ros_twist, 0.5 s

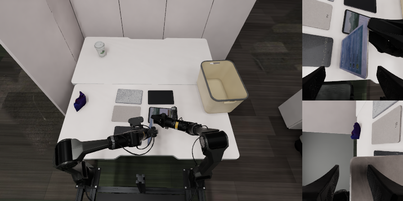R 298 -68 196, 34 92 -21, -4 -21 -98, 46. L 204 -20 219, 49 -23 -84, 4 -96 29, 88. Camera -152 -34 1096, 54 -1 -84, 1 -100 2

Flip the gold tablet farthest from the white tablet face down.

right_twist: {linear: {x: 0.000, y: 0.000, z: 0.000}, angular: {x: 0.00, y: 0.00, z: 0.00}}
right_gripper: {position: 0.046}
left_twist: {linear: {x: 0.001, y: 0.003, z: -0.002}, angular: {x: 0.02, y: 0.00, z: 0.01}}
left_gripper: {position: 0.089}
